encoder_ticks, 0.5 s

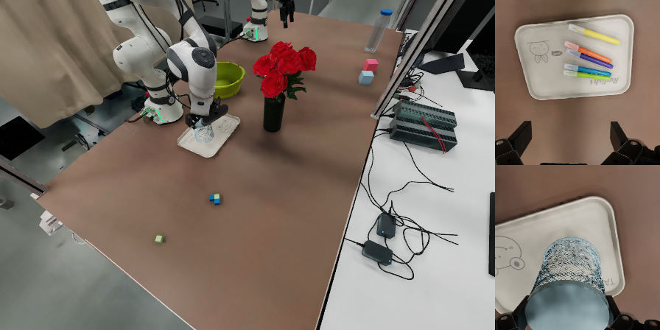R joints -5 -14 -9 -157 -3 124 4, 286 -594 129, -32 7 -94, -25 -97 2, 83. L joints -51 -16 3 -142 17 135 121, 358 198 267, 26 0 -97, -1 100 0, 88. Camera 820 -1090 765, -30 50 -81, 87 49 -2
1993,1889,1948,263,2017,3463,2094,83,1467,1865,2084,436,2241,3581,3424,88

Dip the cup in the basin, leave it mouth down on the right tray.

1996,1961,1943,237,2038,3573,2074,43,1467,1865,2084,436,2241,3581,3424,89
